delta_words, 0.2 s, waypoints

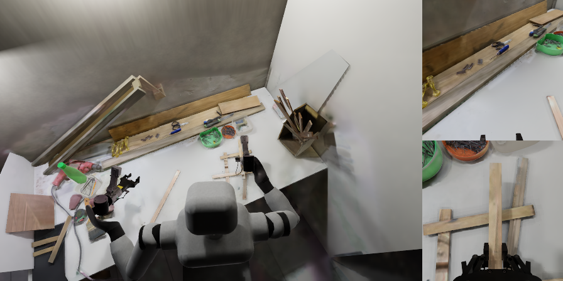R 169 1249 600, -2 85 53, 100 0 4, 18. L -458 1157 442, 27 59 76, 94 1 -34, 47. Camera 1311, -2 86 51, 100 2 0

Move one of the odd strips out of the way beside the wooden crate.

R right 14 down 2 near 1 cw 2 close 14 L right 13 down 1 away 5 cw 3 close 4
